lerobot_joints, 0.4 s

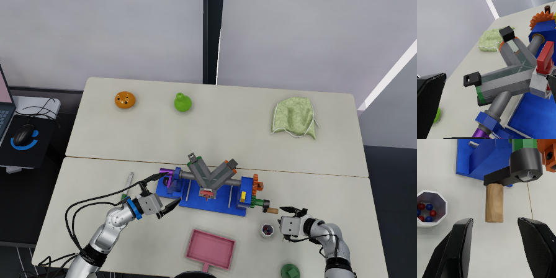R joints -52 -90 65 19 40 -37 47, 294 -240 131, 45 60 -66, 86 -9 50, 37. L joints -30 75 -5 -21 -48 10 -31, 323 103 260, 62 -77 -16, -72 -47 -51, 81. Camera 39 -18 1109, 47 3 -88, 6 -100 0
{"right_j1.pos": -51.6, "right_j2.pos": -90.3, "right_j3.pos": 64.9, "right_j4.pos": 19.2, "right_j5.pos": 40.2, "right_j6.pos": -36.7, "right_j7.pos": 46.8, "right_grip.pos": 46, "left_j1.pos": -30.2, "left_j2.pos": 75.2, "left_j3.pos": -5.0, "left_j4.pos": -20.9, "left_j5.pos": -47.9, "left_j6.pos": 10.0, "left_j7.pos": -31.1, "left_grip.pos": 99}

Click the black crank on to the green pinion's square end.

{"right_j1.pos": -52.7, "right_j2.pos": -85.5, "right_j3.pos": 65.1, "right_j4.pos": 20.5, "right_j5.pos": 37.4, "right_j6.pos": -34.4, "right_j7.pos": 45.0, "right_grip.pos": 47, "left_j1.pos": -30.1, "left_j2.pos": 75.2, "left_j3.pos": -5.0, "left_j4.pos": -20.9, "left_j5.pos": -47.8, "left_j6.pos": 10.0, "left_j7.pos": -31.1, "left_grip.pos": 100}
